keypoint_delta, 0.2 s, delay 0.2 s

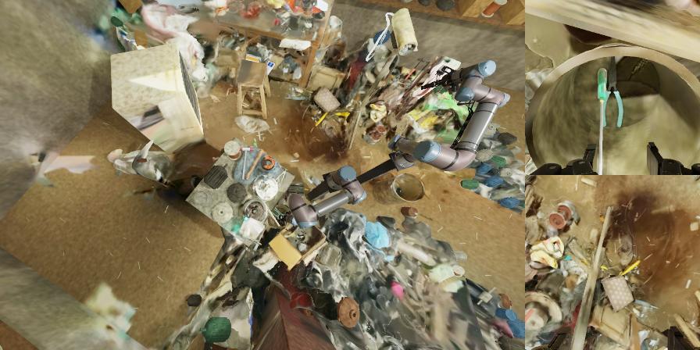R 1118 1023 932, -14 88 45, -95 1 -31, 88. L 205 1848 123, -23 96 18, -61 1 -80, 50. Camera 1449, 0 96 28, 100 0 0

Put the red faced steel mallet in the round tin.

L520311525520505496515508473
